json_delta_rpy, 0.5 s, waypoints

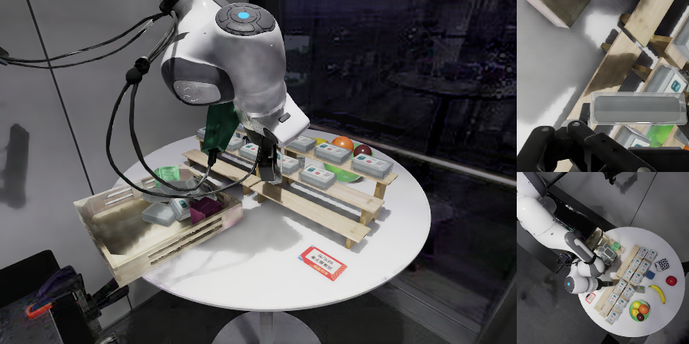R 617 -88 153, 43 29 -86, 65 55 52, 77. Camera 200 -490 453, 60 64 -49, 73 -69 -1

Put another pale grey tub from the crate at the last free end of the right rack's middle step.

{"arm": {"position": {"x": 28.9, "y": -80.4, "z": 2.0}, "rotation": {"roll": -30.5, "pitch": -20.2, "yaw": 26.1}, "grip": 0.44}}
